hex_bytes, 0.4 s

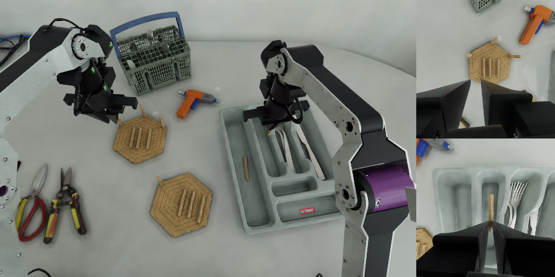R 168 551 333, 0 100 -1, 98 0 20, 8. L -255 512 335, 0 100 0, 100 0 -6, 17. Camera 634, 0 88 48, 100 0 0

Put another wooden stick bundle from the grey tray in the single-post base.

7806FE7F28087FD853FFF800800800800800800CE1
